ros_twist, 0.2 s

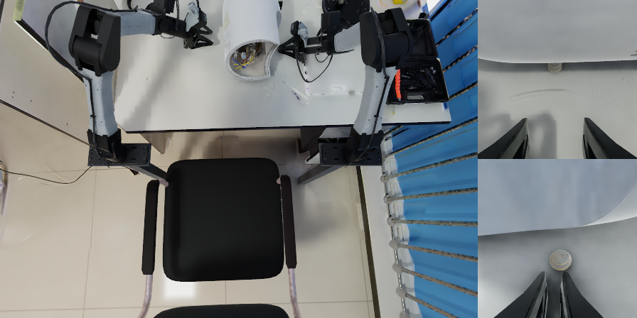R 409 -178 12, 14 92 -37, 99 -16 -1, 15. L 433 96 48, 8 -86 -50, -100 -9 -1, 44. Camera -209 -15 879, 22 0 -98, 0 -100 0

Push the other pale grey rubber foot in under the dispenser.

right_twist: {linear: {x: 0.018, y: 0.038, z: 0.001}, angular: {x: 0.01, y: 0.00, z: 0.00}}
right_gripper: {position: 0.015}
left_twist: {linear: {x: 0.000, y: 0.000, z: 0.000}, angular: {x: 0.00, y: 0.00, z: 0.00}}
left_gripper: {position: 0.045}
